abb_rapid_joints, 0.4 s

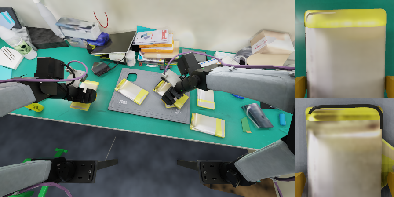R joints 25 105 62 -26 -10 -23, 345 -116 33, 25 31 -92, 77 -64 -1, 93. L joints 1 84 45 -28 4 10, 317 302 60, 40 -8 -91, -18 -98 0, 84. Camera 58 1 552, 43 0 -90, 1 -100 0
T_ROB_R: MoveAbsJ [25.2,105.0,62.2,-25.7,-10.2,-23.2], vmax, fine, tool0;
T_ROB_R: g_MoveTo 92.5;
T_ROB_L: MoveAbsJ [0.8,83.7,45.4,-27.8,4.5,10.3], vmax, fine, tool0;
T_ROB_L: g_MoveTo 84.3;

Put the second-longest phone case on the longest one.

T_ROB_R: MoveAbsJ [25.2,105.2,62.2,-25.7,-10.2,-23.2], vmax, fine, tool0;
T_ROB_R: g_MoveTo 90.7;
T_ROB_L: g_MoveTo 71.5;
